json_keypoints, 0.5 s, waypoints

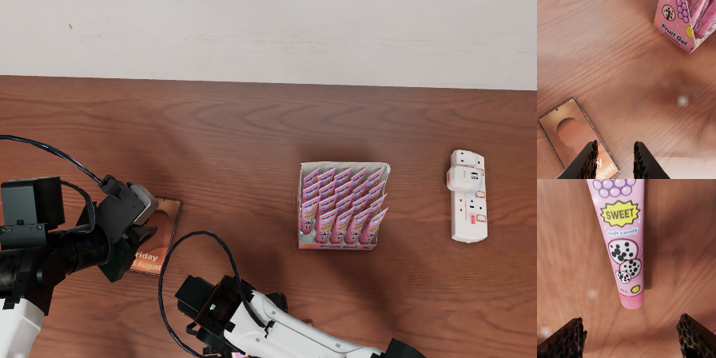R 176 -22 81, 9 -33 -94, 98 20 2, 56. L 304 198 228, 50 -49 -72, -69 -72 1, 20. Camera 75 -4 878, 44 2 -90, 4 -100 0
{"right": {"points": [165.9, 18.5, 193.6, 138.9, -29.1, 80.2, 213.6, -14.0, 81.7]}, "left": {"points": [244.0, 256.4, 314.1, 290.1, 183.7, 228.2, 317.5, 212.2, 227.9]}}

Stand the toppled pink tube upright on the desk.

{"right": {"points": [160.8, 38.7, 148.8, 134.5, -14.8, 38.0, 207.7, 4.3, 37.3]}, "left": {"points": [241.5, 256.6, 315.7, 287.7, 183.4, 230.1, 315.8, 212.5, 230.0]}}
